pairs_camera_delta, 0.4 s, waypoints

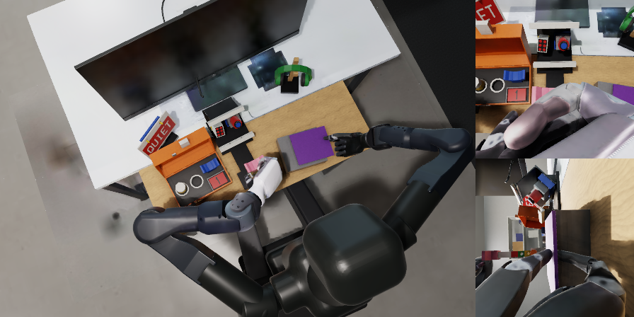R 316 -74 1449, -99 -4 11, 10 20 97, 4, tips 15 102 167, 16 125 181, 0 92 117, -19 97 120, -36 104 117. L 67 30 1182, -27 -36 90, 89 -44 9, 81, tips -8 74 167, -6 167 175, 10 97 113, 24 100 112, 41 104 109. Camera 1456, 0 -20 -98

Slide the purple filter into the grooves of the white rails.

R: position x=-4 y=-11 z=-34 rotation rx=+1.6 ry=-4.3 rz=+0.7 grip=-4 thumb thumb_x=+0 thumb_y=-1 thumb_z=+0 index index_x=+0 index_y=+1 index_z=+0 middle middle_x=+0 middle_y=+0 middle_z=+0 | L: position x=+0 y=+0 z=+0 rotation rx=+0.0 ry=-0.1 rz=+0.0 grip=+5 thumb thumb_x=+0 thumb_y=+0 thumb_z=+0 index index_x=+0 index_y=+0 index_z=+0 little little_x=+0 little_y=+0 little_z=+0
